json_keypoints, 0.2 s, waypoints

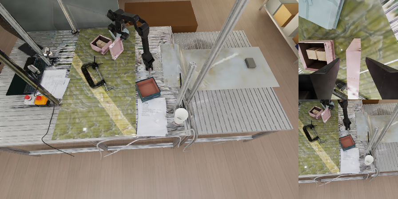R 276 -229 158, 19 -11 -98, -84 50 -22, 53. Camera 2 865 1084, 0 -45 -89, -100 0 0
{"arm": {"points": [253.3, -215.7, 275.3, 306.2, -247.3, 166.1, 245.3, -210.9, 150.2]}}

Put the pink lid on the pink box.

{"arm": {"points": [270.2, -233.2, 275.6, 305.3, -254.9, 157.2, 243.1, -217.7, 154.2]}}
